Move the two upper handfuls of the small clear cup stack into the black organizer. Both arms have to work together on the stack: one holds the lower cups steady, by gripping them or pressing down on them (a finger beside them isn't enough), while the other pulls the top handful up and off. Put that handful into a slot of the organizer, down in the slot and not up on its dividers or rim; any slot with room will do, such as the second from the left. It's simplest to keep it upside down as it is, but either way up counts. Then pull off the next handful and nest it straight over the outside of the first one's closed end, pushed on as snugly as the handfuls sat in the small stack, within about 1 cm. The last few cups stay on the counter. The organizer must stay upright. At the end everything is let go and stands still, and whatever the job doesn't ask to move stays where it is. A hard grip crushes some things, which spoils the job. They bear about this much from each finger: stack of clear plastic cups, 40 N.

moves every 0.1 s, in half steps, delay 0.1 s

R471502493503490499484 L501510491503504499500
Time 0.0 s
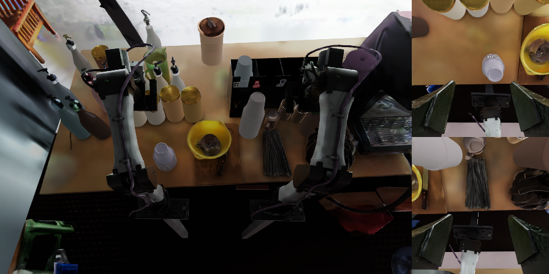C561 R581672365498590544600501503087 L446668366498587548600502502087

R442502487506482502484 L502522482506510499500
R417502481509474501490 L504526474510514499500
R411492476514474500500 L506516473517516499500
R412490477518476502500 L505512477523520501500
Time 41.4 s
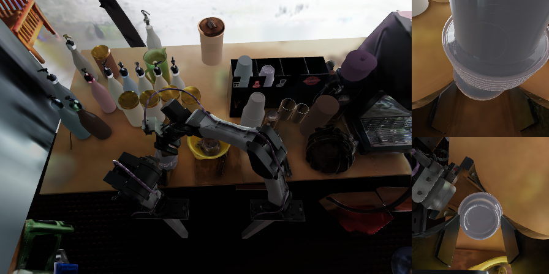C561 R458708350425565488489505599063 L455744344546527585588498453080

R570346547509530515500
R581346556512538515500
R557376548513532513500
R559384552516536512500
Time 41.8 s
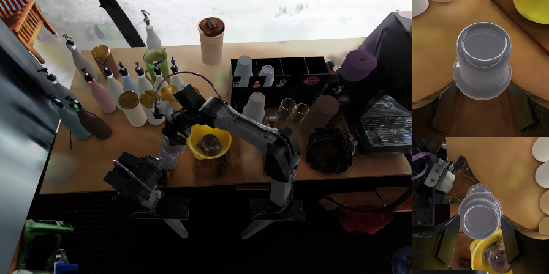C561 R470692355423563499504507600063 L455744344546527585588498453080

R567388555516542512500
R584380565516550512500
R594370572519554515500
R597374571519556515500
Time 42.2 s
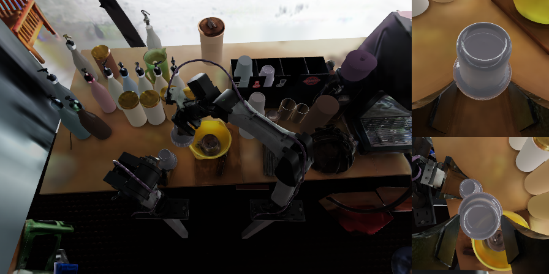C561 R481683361423563514524507597063 L455744344546527585588498453080

R594376572520556513500
R588384570522552514500
R583390567523548512500
R573400556523542512500
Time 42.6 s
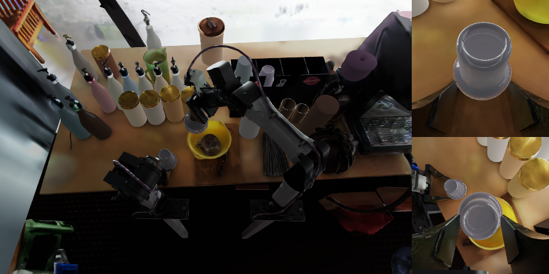C561 R494674370428561534547506588063 L455744344546527585588498453080

R572400558524540511500
R574398559526540512500
R572398558526540512500
R577398558527540513500
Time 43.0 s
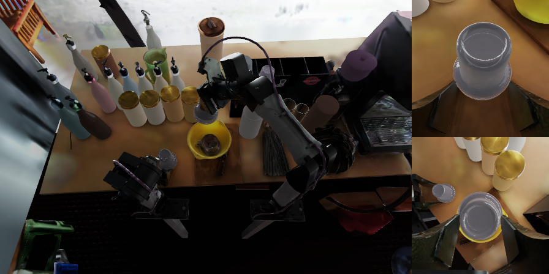C561 R503669377435560546561506579063 L455744344546527585588498453080

R578396559530540512500
R577398558530538512500
R578398559531540510500
R580400560531540510500
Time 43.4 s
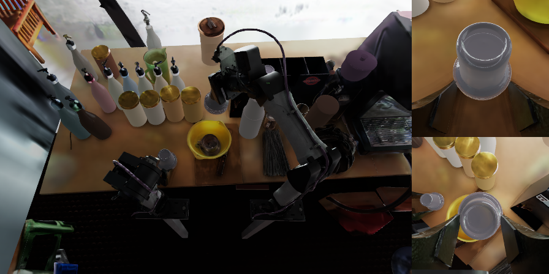C561 R512665384441558557572506569063 L455744344546527585588499453080

R580402560532538509500
R582404564533538507500
R582404569533538507500
R583406574535540508500
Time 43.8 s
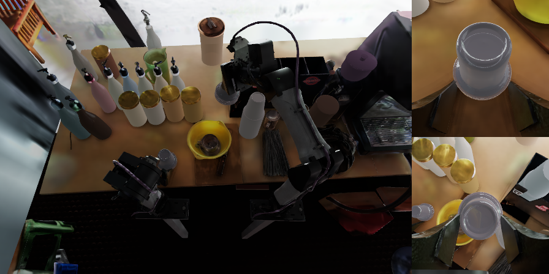C561 R524660392452554569584505555063 L455744344546527585588499453080

R583414579535538505500
R581424585533538504500
R580424591534536503500
R559426575534528503500
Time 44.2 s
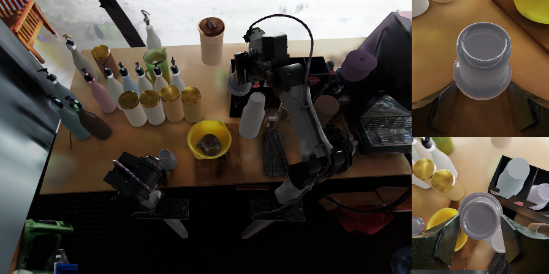C561 R534658399462552576591504542063 L455744344546527585588499453080

R562424575534526503500
R565424577534528503500
R579422588535530501500
R563426573533526500500
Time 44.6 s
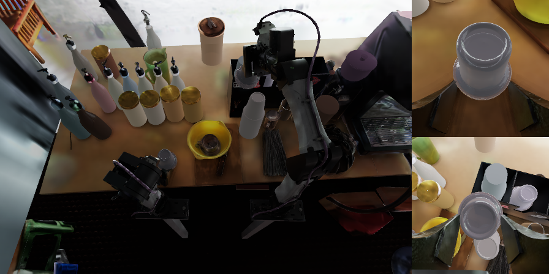C561 R544657409472550582595504531063 L455744344546527585588499453080

R564432571532524499500
R564434574532524499500
R578436585533528497500
R565436572533524497500
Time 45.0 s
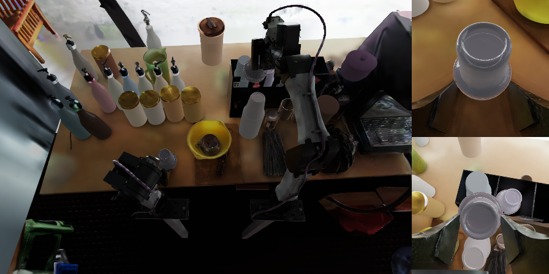C561 R552658417479549584597504522063 L455744344546527585588499453080

R561450567529522495500
R556452564528520497500
R560456566528520497500
R560460566525520494500
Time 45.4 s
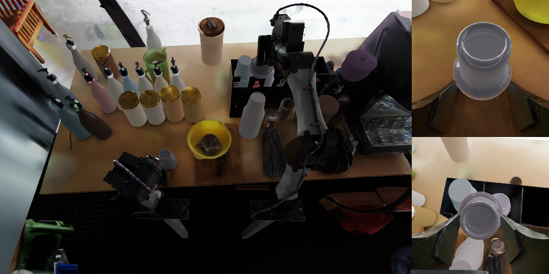C561 R557661422484549586599504516063 L455744344546527585588499453080

R548462554523516493500
R537466547521514492500
R533456538523512493500
R533452538525512494500
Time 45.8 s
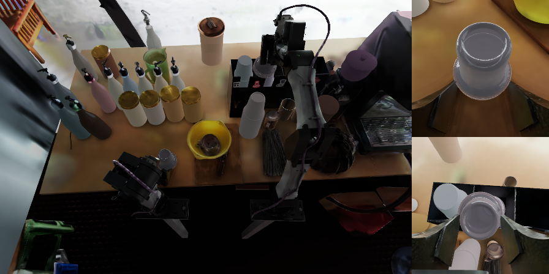C561 R561665426488550585599503512063 L455744344546527585588499453080

R533458538525512494500
R533464538523512493500
R531470537520510494500
R531470537520510494500
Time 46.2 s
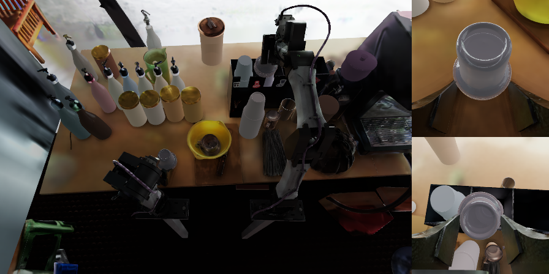C561 R562666428489550586599503511063 L455744344546527585588499453080

R531470537520510494500
R526466533520510494500
R525462532520510494500
R523460531521510492500
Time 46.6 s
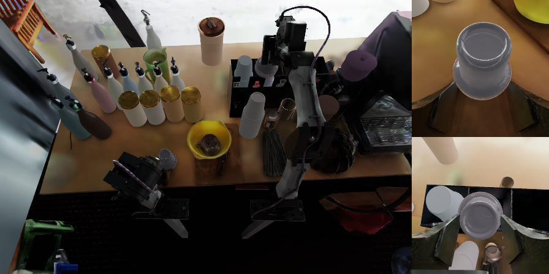C561 R563667428489550586599503510063 L455744344546527585588499453080

R523460531520510494500
R523460531520510494500
R523460531520508494500
R521462527520508494500
R517464522518506495500
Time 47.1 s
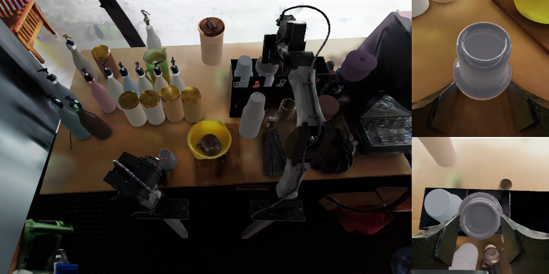C561 R564667430492548587600502508063 L455744344546527585588499453080

R514466516515504495500
R507472512511500498500
R501480503507498497500
R497488501
